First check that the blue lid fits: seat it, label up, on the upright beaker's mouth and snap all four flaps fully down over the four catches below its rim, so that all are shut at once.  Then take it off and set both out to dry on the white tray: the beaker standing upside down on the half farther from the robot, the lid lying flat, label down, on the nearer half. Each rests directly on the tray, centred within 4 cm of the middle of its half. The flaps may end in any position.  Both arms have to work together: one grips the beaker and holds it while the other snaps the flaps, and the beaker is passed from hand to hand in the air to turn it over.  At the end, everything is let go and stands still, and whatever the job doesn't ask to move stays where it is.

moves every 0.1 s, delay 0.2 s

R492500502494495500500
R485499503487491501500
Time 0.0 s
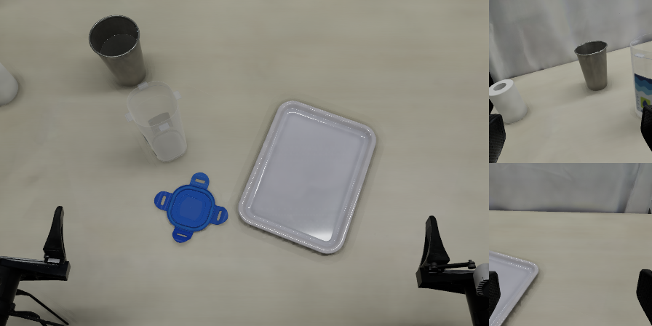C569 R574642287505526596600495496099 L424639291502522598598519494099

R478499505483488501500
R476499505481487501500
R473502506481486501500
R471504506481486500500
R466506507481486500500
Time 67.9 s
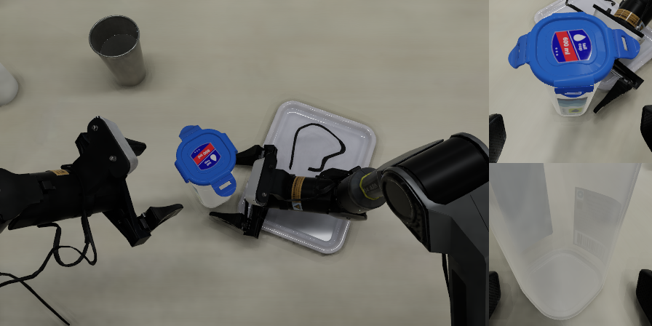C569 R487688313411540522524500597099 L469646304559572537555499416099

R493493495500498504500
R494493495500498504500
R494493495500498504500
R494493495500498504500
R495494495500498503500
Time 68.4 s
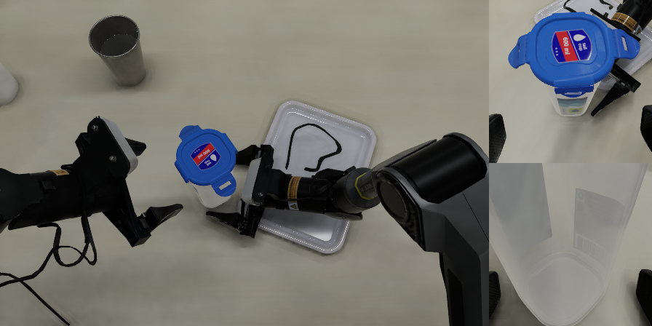C569 R486687313410539521523500597099 L469646304559572537555499416099

R497497496
R499499498
hold
hold
hold
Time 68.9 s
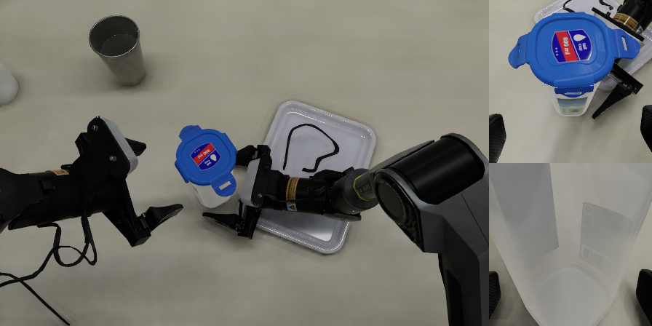C569 R485686313409536521522500598099 L469646304559572537555499416099

R500500499500500500460
R500500500500500500460
R500500500500500500460
R500500500500500500460
R500500499500500500460
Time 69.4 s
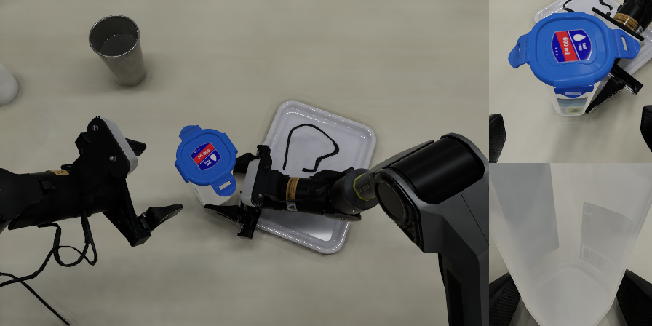C569 R485686313409536521522501598069 L469646304559572537555499416099

R500500500500500500460
L507494504497500503500
L512489507496500506500
L513487509496499506500
L511488509497499506500
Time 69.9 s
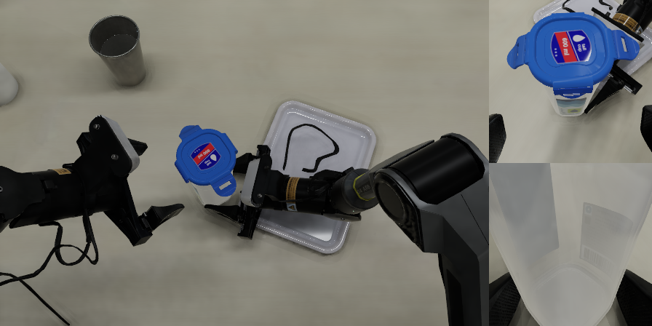C569 R485686313409536521522501598069 L470645304557574535554498416099

L510489507497499505500
L509490506497500505500
L508491505498500504500
L507492505499500504500
L506492505499500504500
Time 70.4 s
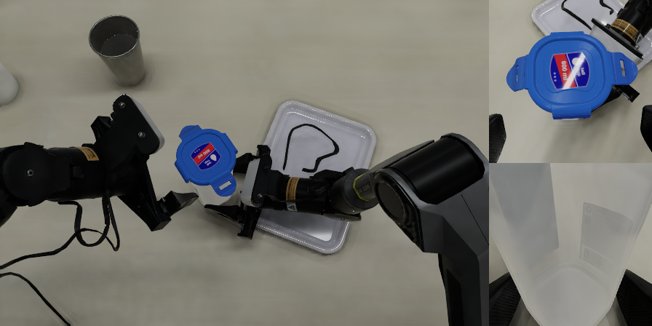C569 R485686313409536521522501598069 L475642307551580532556497417099

L506492505499500503500
L506492505499500503500
L504494504
L502495503
L501496502
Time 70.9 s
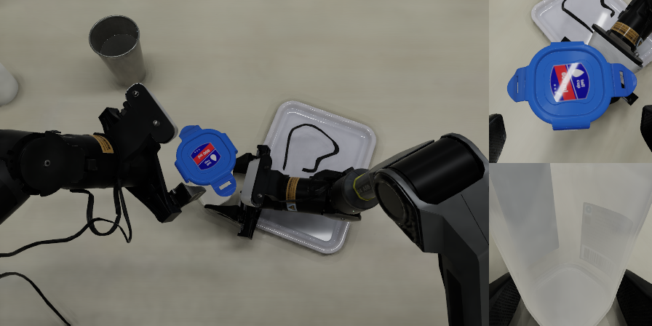C569 R485686313409536521522501598069 L477640308548583530556497417099

L502496502
L502496502
L501496502
L501496501
L500498501
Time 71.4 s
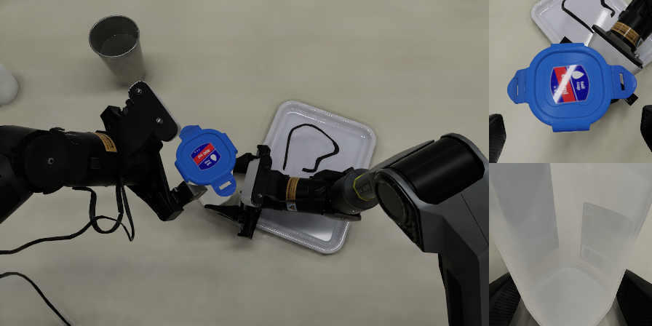C569 R485686313409536521522501598069 L477640308548583530556498417099

hold
hold
hold
L512506505505501503500
L525512511509501506500
L524512513510500505500
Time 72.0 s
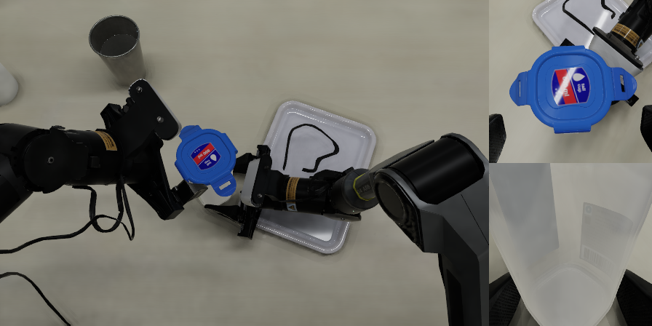C569 R485686313409536521522501598069 L479641308546583531555501416099

L515515512508499503500
L508518509506498501500
L503518507503499500500
L498517506500499499500
L497516504497499497500
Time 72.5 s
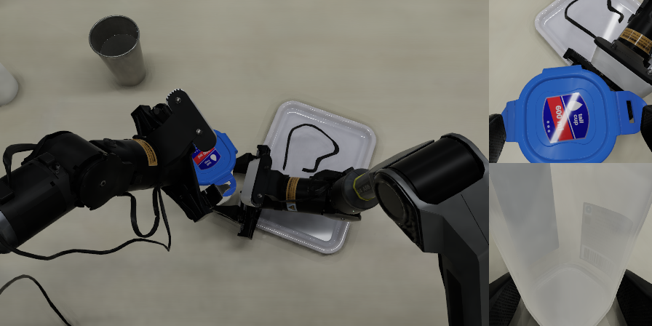C569 R485686313409536521522501598069 L485647311542583537554510416099

L496516503494499495500
L496516502494499495500
L495517499495499497500
L495518496495499498500
L494517496496499499500
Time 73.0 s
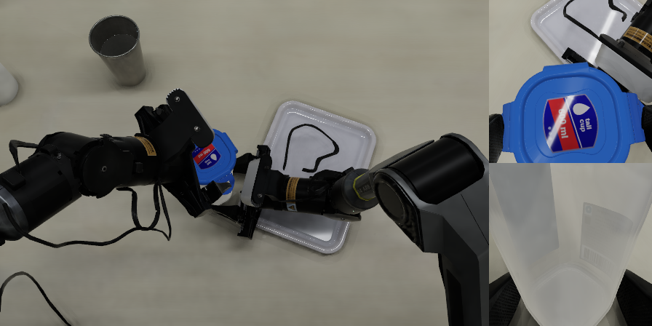C569 R485686313409536520522501598069 L485651312547582533554503416099

L493516497497498499500
L492518497496498499500
L492518496495498500500
L492518495495498501500
L494514495496498501500
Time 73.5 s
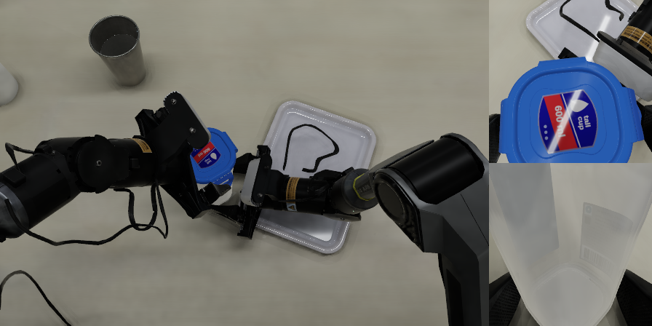C569 R484686313409536520522501597069 L484654312549581531553500415099

L496507497
L497505499
L497505499
L497504499
L498502500
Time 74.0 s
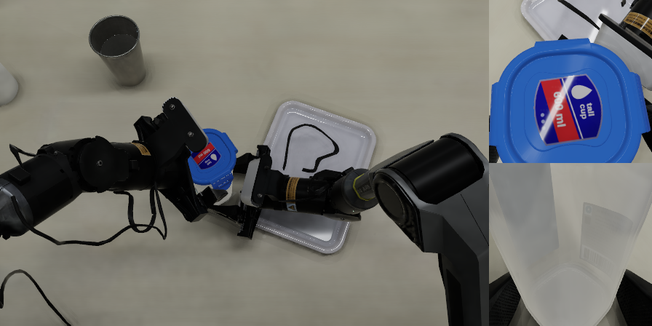C569 R484686313409536520522501597069 L483656311548582529554498416099

hold
hold
hold
L500500501501500500495
L500500501500500500495
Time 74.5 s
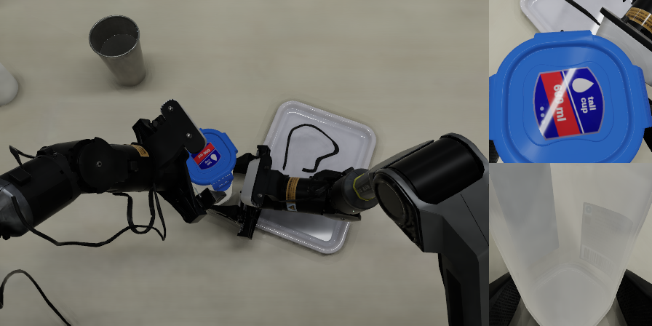C569 R484686313409536520522501597069 L483656311548583529555498416099

L500500500500500500492
L500499500500500500492
L500499500500500500492
L500499500500500500492
L501499500500500500492
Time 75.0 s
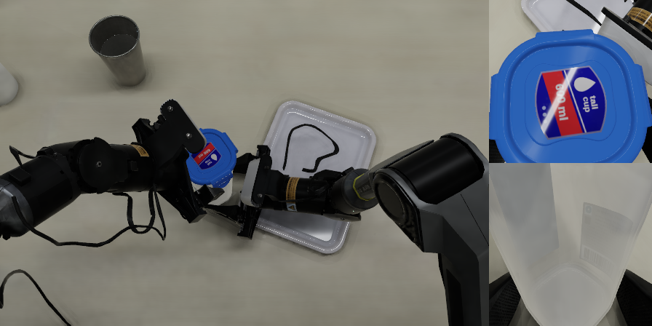C569 R484686313409536520522501598069 L482656311548583530555498416086

L501499499500500500492
L500499500500500500495
L500499500500500500495
L500500500500500500506
hold
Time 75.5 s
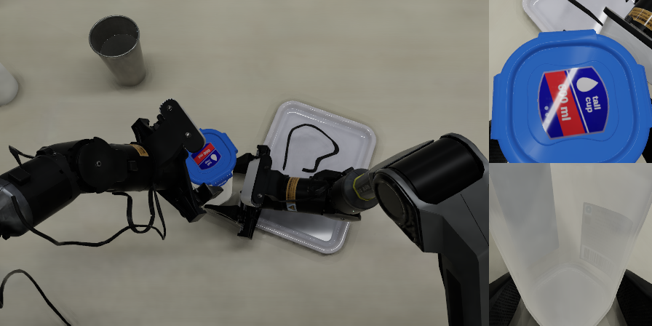C569 R484686313409536520522501598069 L482656311548583530555498417085

hold
hold
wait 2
R500500500500500500531 L500499500500500500515
R500500500500500500531 L500499500500500500515
R500500500500500500525 L500500500500500500509
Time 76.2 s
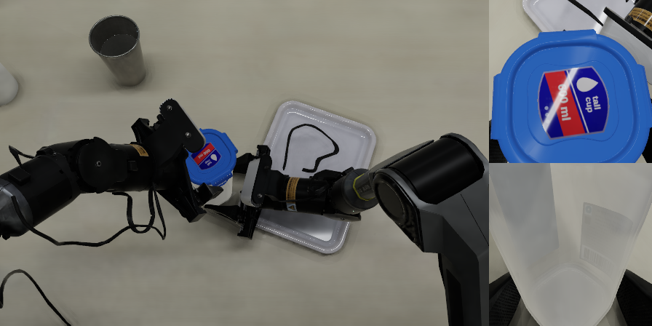C569 R484686313409536520522501598074 L482656311548583530555498417090

R500500500500500500507
hold
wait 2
R518490497499506496500 L494485495
R537480494498511491500 L487471491
R542476492500514488500 L480469486502501497500
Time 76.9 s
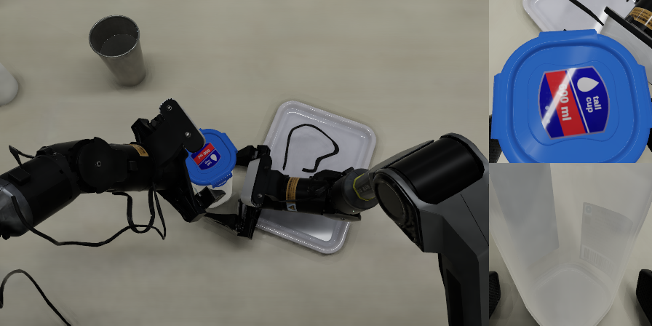C569 R485685312409537521522501597099 L482656311548582530555498417099

R541479493502516486500 L475475484504501493500
R530485494506515485500 L472488480507501490500
R524491492509513484500 L471498475508500488500
R515494492510511483500 L483501480505501491500
R512496495511511483500 L494500489503501495500
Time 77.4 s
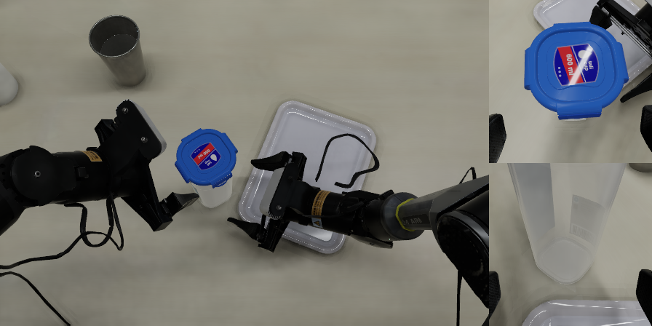C569 R500677306425553539540488591099 L470647305555575537556500417099

R507494500509509481500 L501498495
R504493504507507480500 L501499496
R502488506502502480500 L502500496
R500481507499498481500 L502501496
R503472508495494480500 L501501497
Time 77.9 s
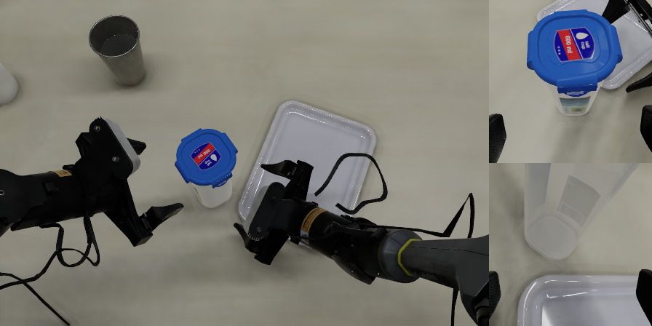C569 R502675306444566551541469586099 L469647304557572538555500417099

R507467508494491479500 L501500498
R508463508491489482500
R509463510490488484500
R506474506493490489500
R501476503491490497500
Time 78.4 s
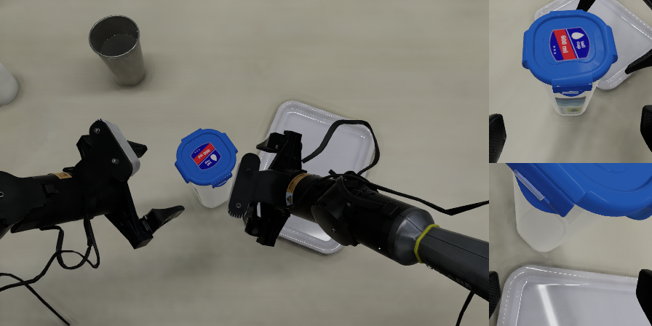C569 R503662310458583537521469593099 L469647303558572538555499417099

R498478503489490503500
R497480503490491504500
R499484503490491507500
R502489503489492509500
R502491504490492509500
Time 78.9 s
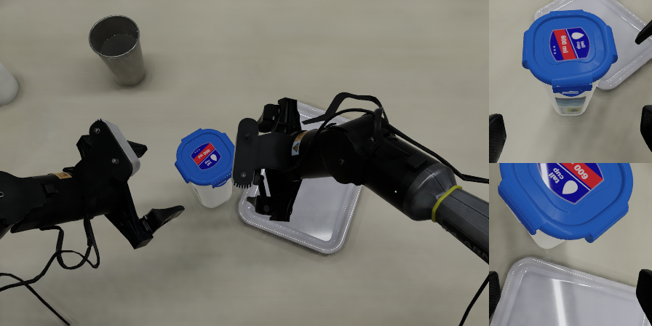C569 R502653311453586521508480598099 L469647303558572538555499417099

R501491504491492510500
R501492503491492511500
R501493503491492511500
R500493503491491513500
R499492504491491514500
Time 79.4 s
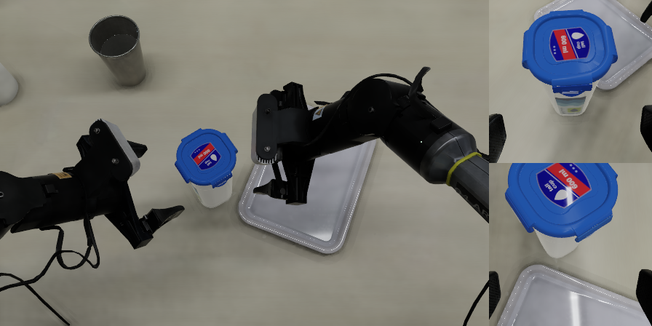C569 R504649313440580504498493600099 L469647303558572538555499417099

R499493503493492513500
R499494502495495508500
R498496501497497505500
R498497500498499503500
R499498501
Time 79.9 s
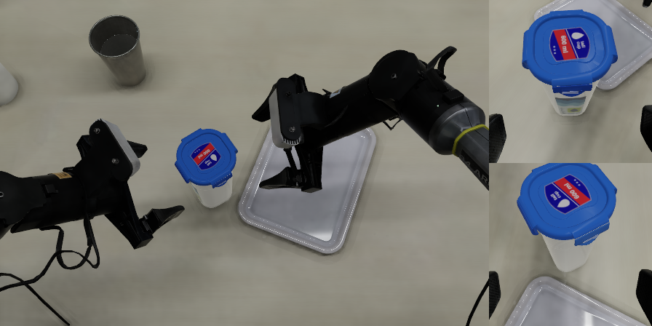C569 R504648314431572494491499600099 L469647303558572538555499417099

hold
hold
hold
hold
hold
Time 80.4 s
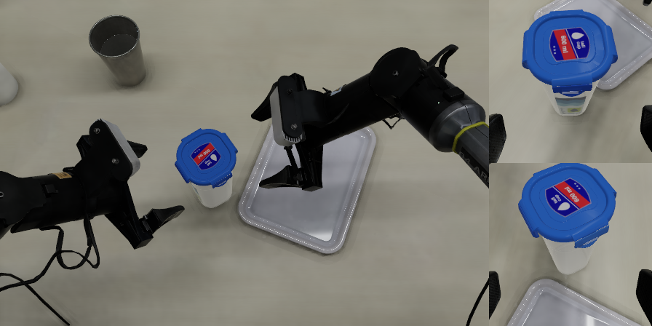C569 R504647314430571494491500600099 L469647303558572538555499417099

hold
hold
L505505503500500499460
L510509506501499499460
L511511508501499499469
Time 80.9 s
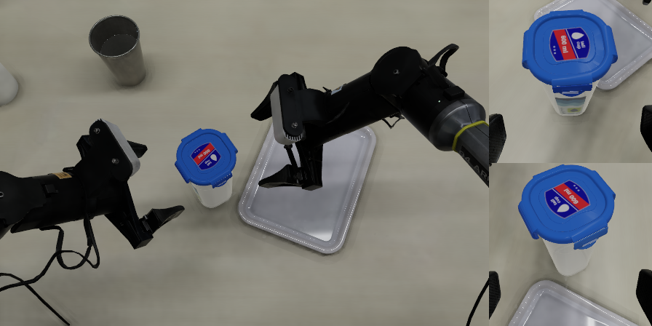C569 R504647314430571493491501600099 L469647303559572538555499417085

L507510508501498500488
L505509508
L505509507
L505509507501499500500
L505509506
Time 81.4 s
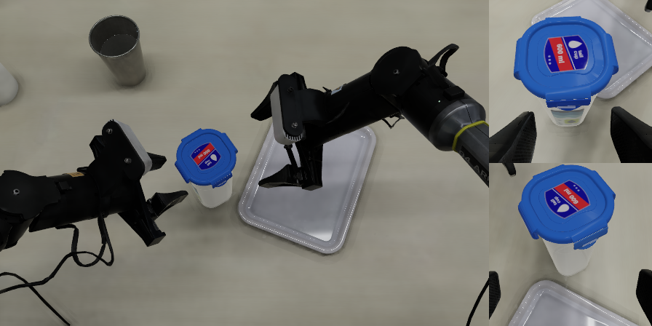C569 R504647314430571493491501600099 L473649305560570538556498417054

L506509506
L506510506
L504509505
L501506504
L500504503
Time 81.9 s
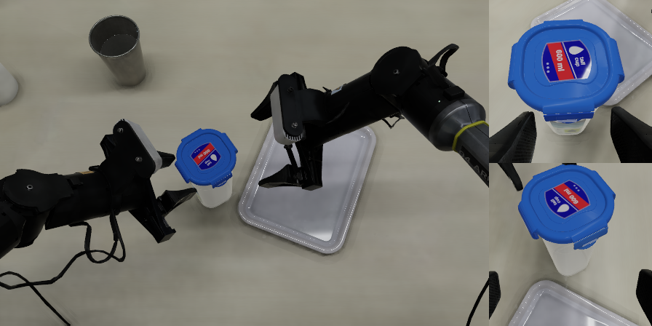C569 R504647314430571493491501600099 L476652307560569540556498417054

L500504502
L499504502
L499504502
L499503502
hold
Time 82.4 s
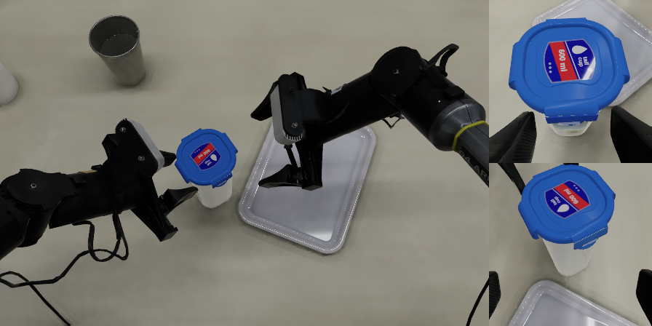C569 R504647314430571493491501600099 L476653307560570540556499417054

hold
hold
hold
L501499500500499499495
L501499500500499499495
L500500500500500500490
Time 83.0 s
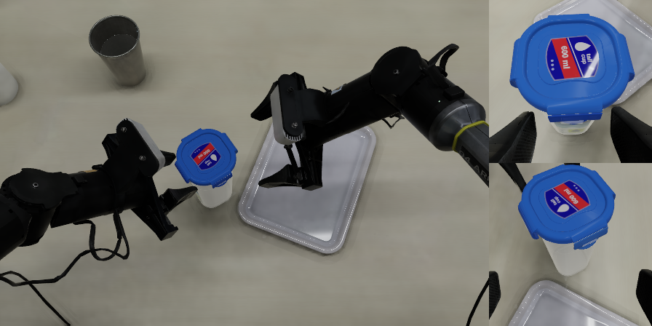C569 R504647314430571493491501600099 L475653307559570540557499418052

L500500499500500500490
L500500499500500500490
L500500499500500500490
L499500500500500500490
L499500500500500500490
